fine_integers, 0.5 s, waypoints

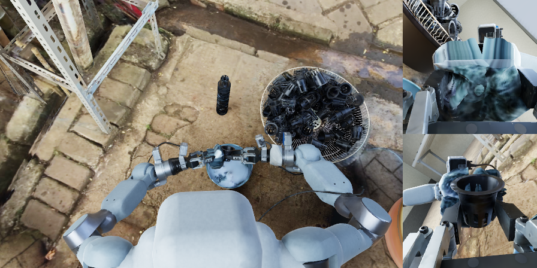R 405 -97 266, 11 98 -14, 63 -18 -75, 39. L 410 -57 268, 21 -97 11, -60 -4 80, 64. Camera -4 2 1545, 36 0 -93, -4 -100 -2
40461,-9699,26562,-16722,-5132,-6008,3916,41029,-5665,26762,14656,-3154,6925,6414

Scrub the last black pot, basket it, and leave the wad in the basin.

40745,-9288,26921,-16729,-5185,-5816,0,39350,-4176,25855,14488,-3133,6988,5344
